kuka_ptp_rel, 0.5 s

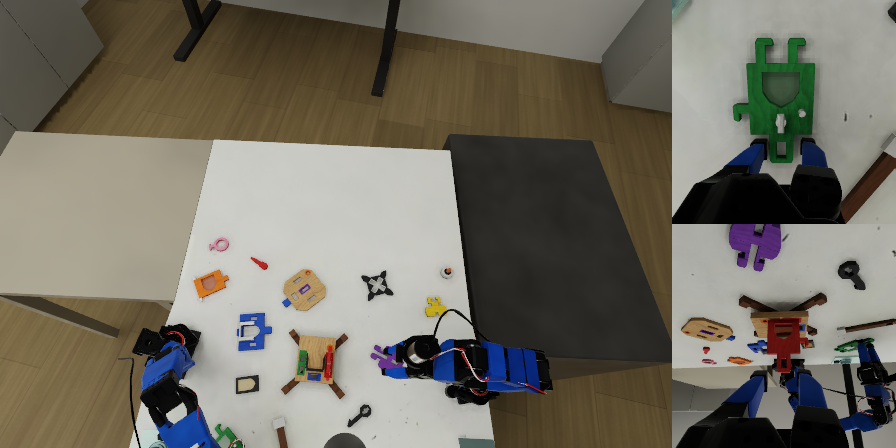R joints 14 -66 48 61 92, -1 -126 143, 2 74 -67, -100 4 1, 27. L joints 44 37 -23 76 105, -189 139 18, 0 0 -100, 78 -62 0, 30. Camera -90 -19 824, 47 2 -88, 8 -100 2

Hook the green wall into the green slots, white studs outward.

R: GRIP(27.3)
L: PTP_REL {A1 -1.23, A2 -0.34, A3 1.28, A4 -1.37, A5 -1.17}
L: GRIP(0.0)
